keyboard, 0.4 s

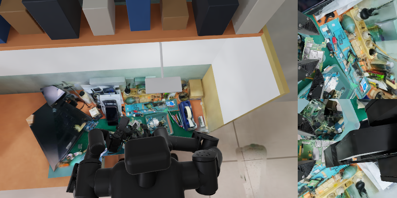R -64 1166 221, -34 70 62, 45 -46 77, 51. L -124 1124 247, 25 76 59, 91 2 -41, 53. Camera 1270, -1 94 34, 100 1 0

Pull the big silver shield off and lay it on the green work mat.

R> d4 r2 w6 i2 q3 l2 x7 L> d13 f5 s6 k3 e2 j1 x9
